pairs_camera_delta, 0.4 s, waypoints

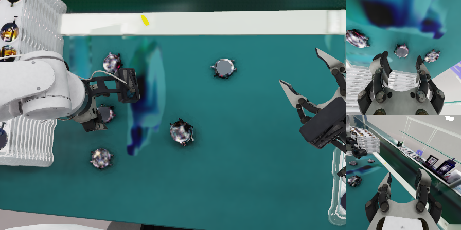R 201 -74 601, -61 -75 24, 65 -65 -39, 65. L -165 -7 867, 19 16 97, 21 96 -20, 65. Camera 859, -19 -16 -97

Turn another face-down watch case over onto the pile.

R: position x=+0 y=+0 z=+0 grip=+1 | L: position x=-6 y=+0 z=+9 rotation rx=-0.4 ry=-0.3 rz=-1.9 grip=+1
